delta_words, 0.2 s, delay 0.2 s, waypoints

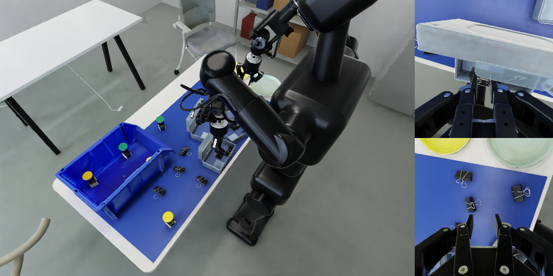R 198 788 947, -8 98 17, 90 14 -41, 38. L 47 855 575, 1 99 -12, 32 11 94, 20. Camera 957, 0 80 60, 100 0 0

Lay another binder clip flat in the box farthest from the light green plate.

R left 41 down 62 away 80 tipaway 1 cw 19 tipleft 3 close 1 L right 4 down 5 away 2 tipaway 0 close 11
